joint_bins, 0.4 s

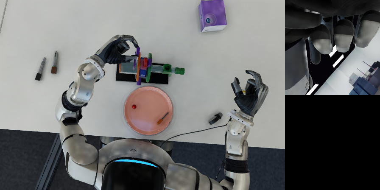R joints 22 -62 -16 -21 24 5 -27, 302 -279 269, 80 57 -20, -57 63 -53, 27, tips -12 -77 125, -13 -117 124, -1 -82 78, 13 -84 74, 29 -88 66. L joints -40 36 -8 -30 -13 70 -30, 333 35 268, 4 -99 -14, 100 5 -2, 20, tips 21 74 132, 19 107 131, 20 80 83, 32 82 74, 44 86 63. Camera 132 -11 899, 12 2 -99, 13 -99 0

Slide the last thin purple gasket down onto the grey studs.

128 128 128 128 128 128 128 92 128 128 128 128 128 128 128 128 128 128 128 128 128 128 128 131 115 125 124 129 131 140 0 128 128 128 128 128 128 128 128 128 128 128 128 128 128 128
